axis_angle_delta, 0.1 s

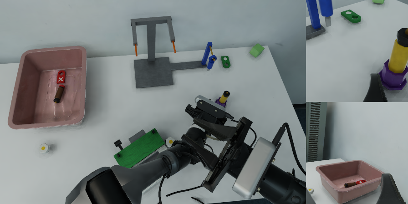R 217 -92 318, 66 75 7, 73 -66 20, 33. L 377 -239 58, 71 -61 -35, -65 -76 0, 46. Camera 95 1 703, 45 -5 -89, -12 -99 0

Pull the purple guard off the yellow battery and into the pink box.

right position: 0.0 0.0 0.0; rotation: 0.33 -0.11 0.94 0.1; gripper: 3.2
left position: -0.2 -0.6 -1.3; rotation: 0.13 -0.99 -0.09 0.4; gripper: 4.6
